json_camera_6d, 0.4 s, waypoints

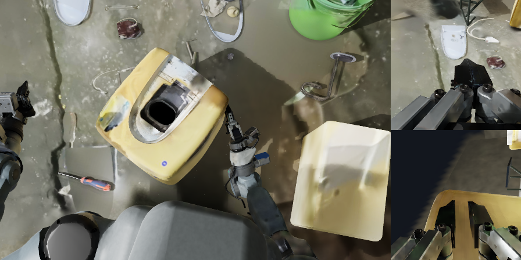R 101 -81 1208, -29 -92 -27, -15 -24 96, 15. L -483 -133 1061, -3 -80 60, 100 -3 0, 0. Camera 1443, 0 -21 -98
{"right": {"position": [0.101, -0.081, 1.208], "rotation": [0.943, -0.324, 0.070, -0.153, -0.239, 0.959], "gripper": 0.015}, "left": {"position": [-0.483, -0.133, 1.061], "rotation": [-0.017, -0.599, -0.801, 0.999, -0.034, 0.005], "gripper": 0.000}}

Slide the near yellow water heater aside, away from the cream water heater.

{"right": {"position": [0.080, -0.087, 1.198], "rotation": [0.929, -0.362, 0.070, -0.171, -0.254, 0.952], "gripper": 0.015}, "left": {"position": [-0.483, -0.133, 1.061], "rotation": [-0.017, -0.600, -0.800, 0.999, -0.034, 0.004], "gripper": 0.000}}
